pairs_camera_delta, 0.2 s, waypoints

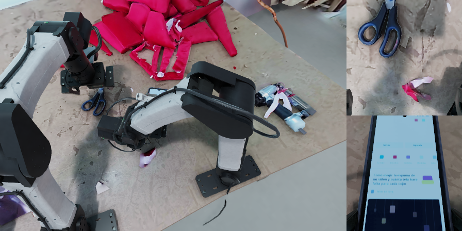R -74 11 759, 14 -26 96, 99 14 -10, 81. L -244 -83 686, -3 33 94, 99 -14 8, 98. Camera 709, 0 -52 -86

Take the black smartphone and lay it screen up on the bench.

R: position x=-77 y=-14 z=-30 rotation rx=+12.9 ry=-10.6 rz=-16.7 grip=-41 | L: position x=+60 y=-14 z=+18 rotation rx=-0.4 ry=-0.9 rz=-1.4
